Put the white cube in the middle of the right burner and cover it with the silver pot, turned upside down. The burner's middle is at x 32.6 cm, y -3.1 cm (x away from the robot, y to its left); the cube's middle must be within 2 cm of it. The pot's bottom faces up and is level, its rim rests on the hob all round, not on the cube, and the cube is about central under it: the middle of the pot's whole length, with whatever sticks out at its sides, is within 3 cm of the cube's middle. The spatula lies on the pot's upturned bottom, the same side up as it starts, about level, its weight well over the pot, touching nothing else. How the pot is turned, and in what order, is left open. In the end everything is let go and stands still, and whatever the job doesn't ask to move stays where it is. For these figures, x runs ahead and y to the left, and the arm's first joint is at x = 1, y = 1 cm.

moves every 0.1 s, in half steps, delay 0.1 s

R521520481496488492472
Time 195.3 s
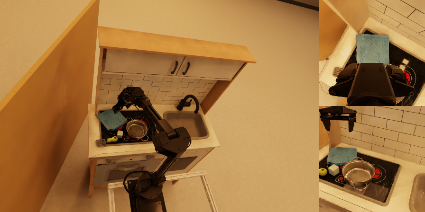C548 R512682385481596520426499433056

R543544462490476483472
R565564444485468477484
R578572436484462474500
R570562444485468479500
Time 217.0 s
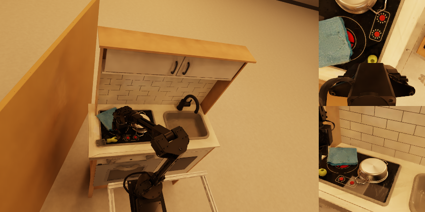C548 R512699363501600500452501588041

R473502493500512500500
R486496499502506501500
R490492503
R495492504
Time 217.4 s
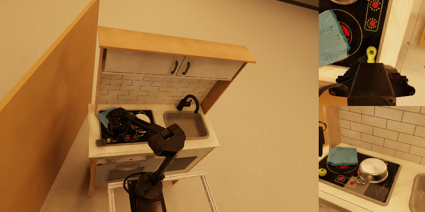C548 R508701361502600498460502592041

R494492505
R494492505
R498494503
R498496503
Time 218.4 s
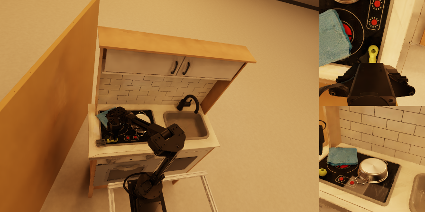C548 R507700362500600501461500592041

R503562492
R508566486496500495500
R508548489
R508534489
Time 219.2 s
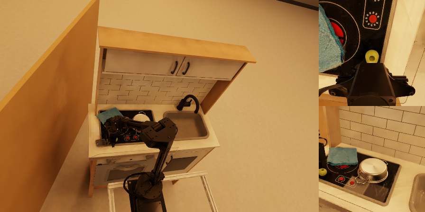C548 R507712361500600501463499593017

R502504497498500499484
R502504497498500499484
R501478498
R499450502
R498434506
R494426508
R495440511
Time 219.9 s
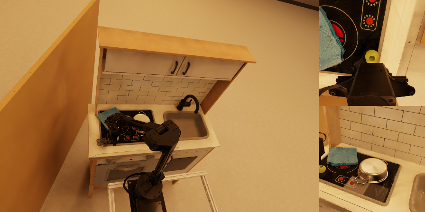C548 R508706360502600498463502593017

R496458509
R499476504
R499486502
R500490500
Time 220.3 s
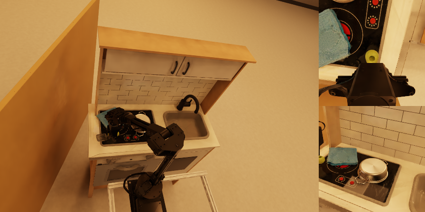C548 R507701361501600499463501593017

R502492501
R502492501
R502492501
R499492502
R499496502
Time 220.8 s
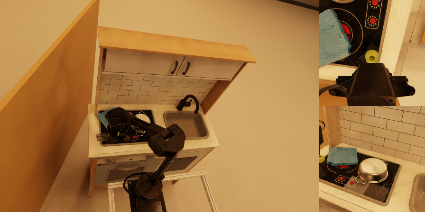C548 R507700361501600500463501593017

hold
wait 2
R528502523
R558502547
R584504568500502500490
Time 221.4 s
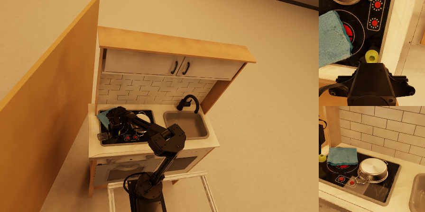C548 R508699362501600500461501592017

R596504582
R603506587500504500490
R605510583
R596516572496506499490
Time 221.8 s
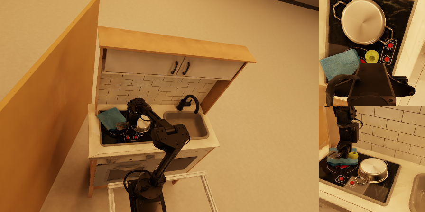C548 R527698380500600503459497591017

R588518563
R559532538
R533542519
R513538507
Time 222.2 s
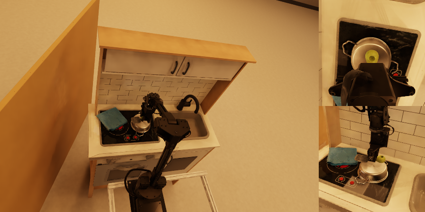C548 R542701390501600501461500592017

R505530504
R503520502500498500523
R502514501500498500523
R502508501500500500518
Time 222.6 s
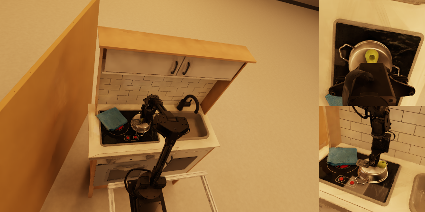C548 R542704391501600500461501592029

R502508501
R503508500
R501510498
R502506501
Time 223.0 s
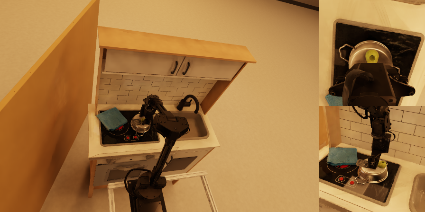C548 R542705391501600500461501592039

hold
hold
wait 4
R499464502
R499430504
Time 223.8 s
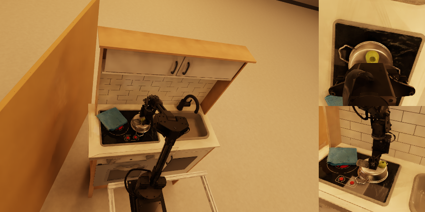C548 R542705391501600500461501592039

R505418486
R507418466
R509444464
R507468470
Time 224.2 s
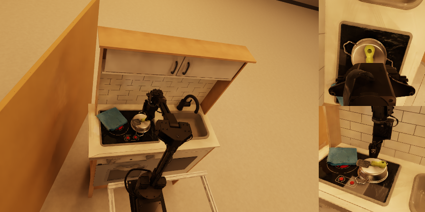C548 R543692389501600501461499592039

R504486478
R499492487
R500494493
R500496493
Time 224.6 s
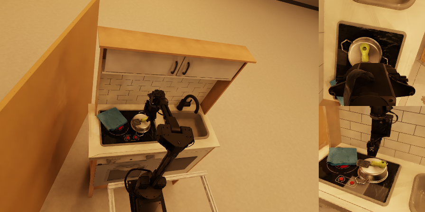C548 R544690386501600502461499592039

R499494494
R499494494
R501498496
hold
hold
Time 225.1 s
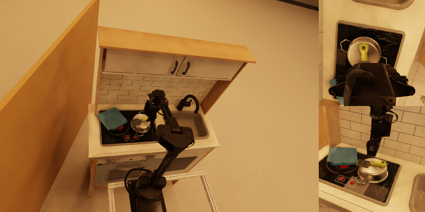C548 R544689386501600501461499592039

hold
hold
hold
hold
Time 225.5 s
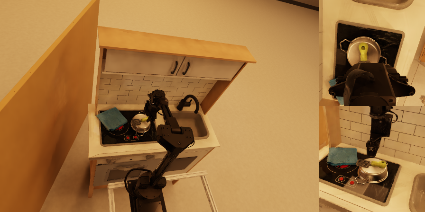C548 R544689386501600501461500592039

hold
hold
hold
hold
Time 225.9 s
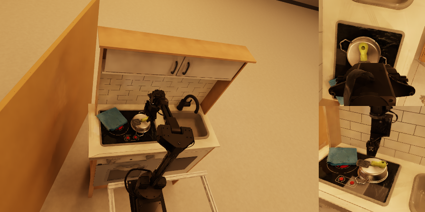C548 R544689386501600501461500592039

hold
hold
hold
hold
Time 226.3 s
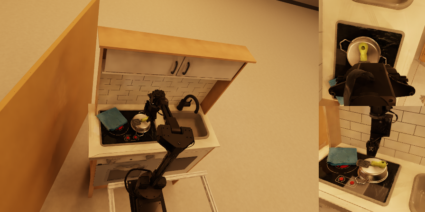C548 R544689386501600501461500592039

done
